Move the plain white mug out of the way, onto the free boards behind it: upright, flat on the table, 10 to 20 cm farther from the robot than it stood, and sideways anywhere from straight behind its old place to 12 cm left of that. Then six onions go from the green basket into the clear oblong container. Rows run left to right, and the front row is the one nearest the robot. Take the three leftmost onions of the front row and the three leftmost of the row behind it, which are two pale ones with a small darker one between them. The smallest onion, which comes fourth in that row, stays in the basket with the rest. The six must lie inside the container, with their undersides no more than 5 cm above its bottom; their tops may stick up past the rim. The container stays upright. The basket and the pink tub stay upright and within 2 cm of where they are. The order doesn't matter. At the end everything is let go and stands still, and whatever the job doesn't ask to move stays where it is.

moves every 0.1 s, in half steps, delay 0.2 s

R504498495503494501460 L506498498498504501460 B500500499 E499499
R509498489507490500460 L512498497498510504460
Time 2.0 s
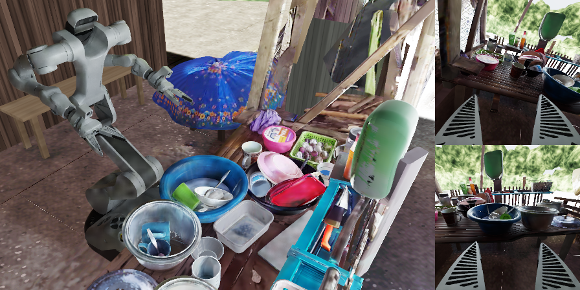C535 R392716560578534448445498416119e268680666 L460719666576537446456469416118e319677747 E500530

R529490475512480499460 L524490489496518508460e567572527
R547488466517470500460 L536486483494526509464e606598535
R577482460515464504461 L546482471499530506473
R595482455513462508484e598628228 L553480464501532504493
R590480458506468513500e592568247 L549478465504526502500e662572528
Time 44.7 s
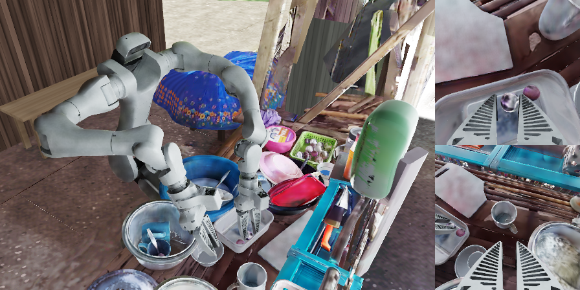C535 R498719426539591485477493403027e390640450 L531762478504597475414491449044e515635567 E500530

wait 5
L500484500
L500470500
L502430499
L504400500
L507374503
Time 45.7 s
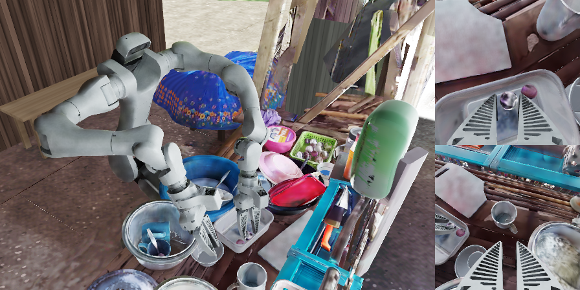C535 R498719426539591485477493403027e390640450 L530758479504597475414490450044e516632568 E500530

L508362509
L514362534e528430560
L520370556499498498500e532430579
L537394583500492496495
L554404591500490493495
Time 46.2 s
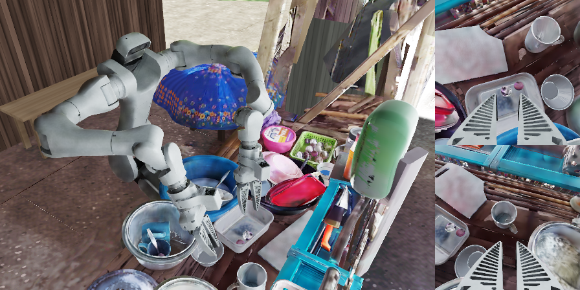C535 R498719426539591485477493403027e390640450 L530729483503597475414490450044e520616578 E500530

L572430601499486491494
L582452607498482489494
L586470609498480489494e507456606
L588476608498480489500e498460600
L589470602495482489500
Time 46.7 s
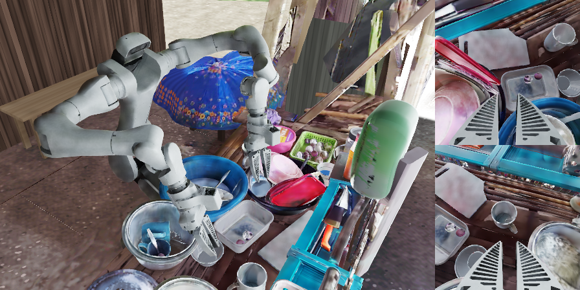C535 R498719426539591485477493403027e390640450 L543713508512597477419496441035e526604602 E500530

L588476603496480490500
L586486609499480491500e491488588
L585488610501480490500e487488581
L581486608499482491500
L578494611500482493500
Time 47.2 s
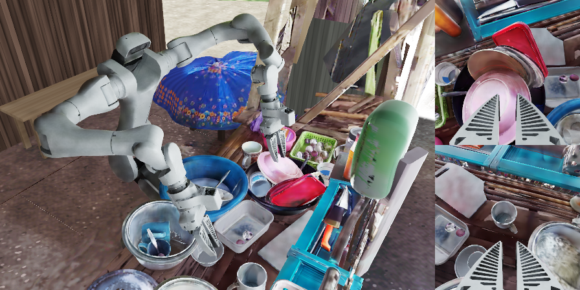C535 R498719426539591485477493403027e390640450 L564711536523595481429503430033e526600624 E500530

L573506617504484495500
L570510617505484497500e487506551
L569514619506484499500e488506545
L570508612505484497500
L563520616503484498500
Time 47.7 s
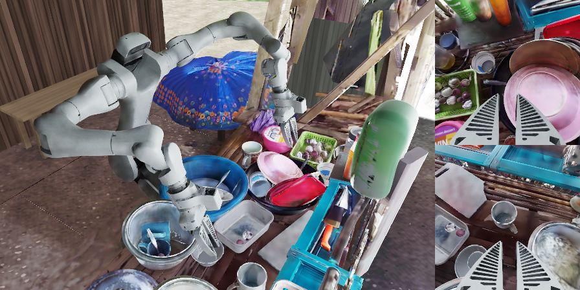C535 R498719426539591485477493403027e390640450 L583713565529595488440509421033e523602641 E500530

L559526619503486501500
L556532621501486502500
L552538621501484502500
L545544622500484504500
L543546622499486506500
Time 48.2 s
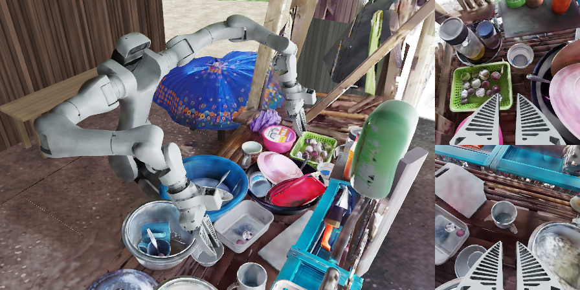C535 R498719426539591485477493403027e390640450 L599719594532595495449513415033e521608651 E500530

L541548623498486504500
L538552622496486505500
L537554621496486505500
L537552621496486505500
L530566597498490504500
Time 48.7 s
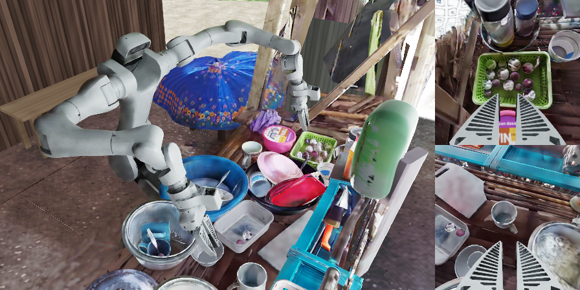C535 R498719426539591485477493403027e390640450 L609729621530595498458511410033e520614656 E500530

L525582574499492503500
L513570537
L507550515
L502524499
L501508497
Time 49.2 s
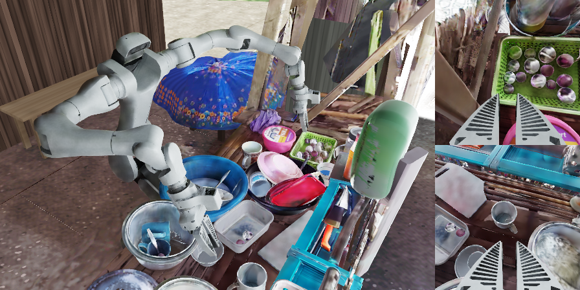C535 R498719426539591485477493403027e390640450 L616746643527596499465509407033e524621653 E500530

L502500496
L502500496
L502500496
L502500496
hold
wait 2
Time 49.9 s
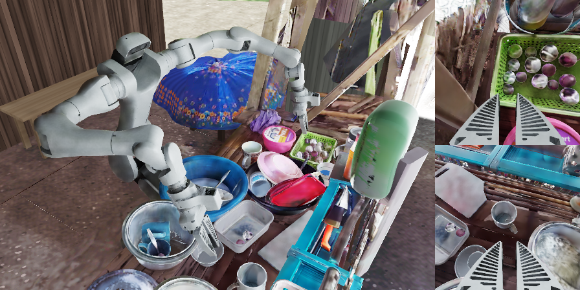C535 R498719426539591485477493403027e390640450 L616748643527596498465508407033e525622651 E500530

hold
L504514500
L508528497
L510540496
L510546496
L508544497
L509538499
L506530499
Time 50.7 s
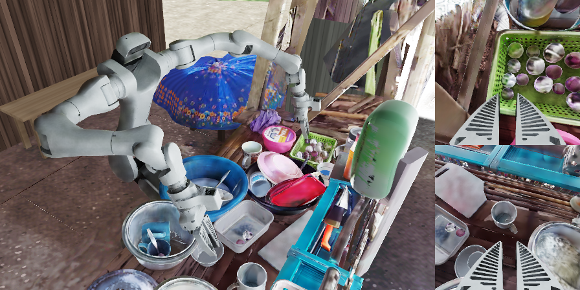C535 R498719426539591485477493403027e390640450 L618756642527596498465508407033e528626647 E500530

L504524495
L502520496
L502516496
L501508497
hold
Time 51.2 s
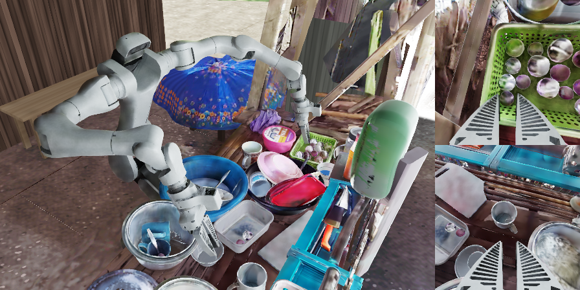C535 R498719426539591485477493403027e390640450 L620762641527596498465508407033e530630642 E500530

L499500498500502500495
L499500498500502500495
L502500499500500500494
L503498501500500500494
L500500500500500500494
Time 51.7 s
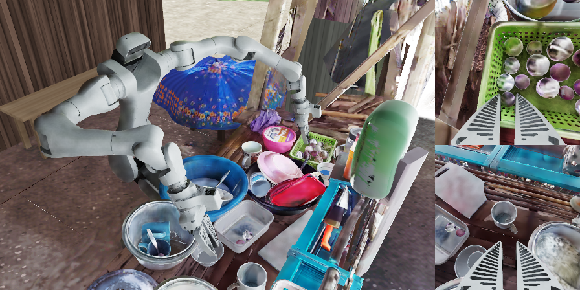C535 R498719426539591485477493403027e390640450 L620763641527596498464509407028e531631642 E500530

L499500498500500500494
L500500500500500500495
L501498502500500500495
L500498500500500500507
hold
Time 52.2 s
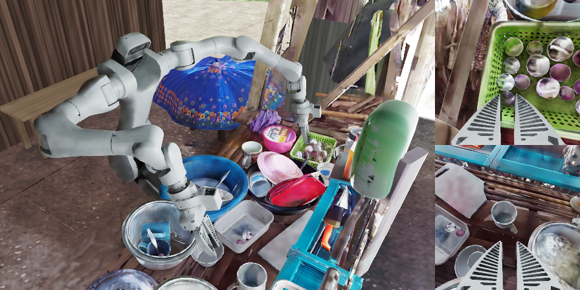C535 R498719426539591485477493403027e390640450 L620763641527596498464508407026e531631642 E500530

hold
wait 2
L498484501
L497470502
L492440498
L488420496
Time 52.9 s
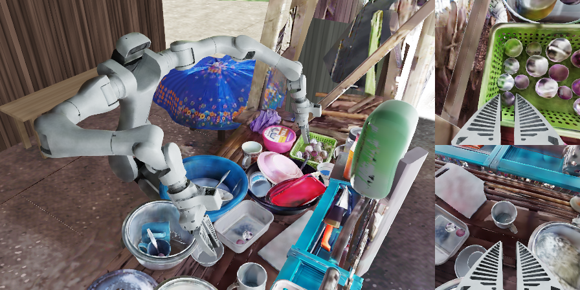C535 R498719426539591485477493403027e390640450 L620761641527596498464509407026e530629643 E500530

L479412459498504497500
L470418429500506496500
L462420397498510497500
L460424390501512497500
L458426387501512497500
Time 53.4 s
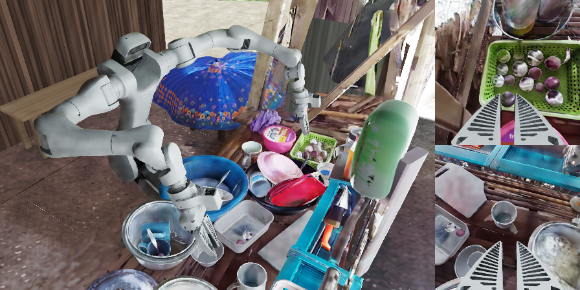C535 R498719426539591485477493403027e390640450 L614744632528596499462510408026e524619652 E500530

L457426388502512496500
L456428386501512494500
L456432384500512496500
L454438380498514497500
L451444380498514497500
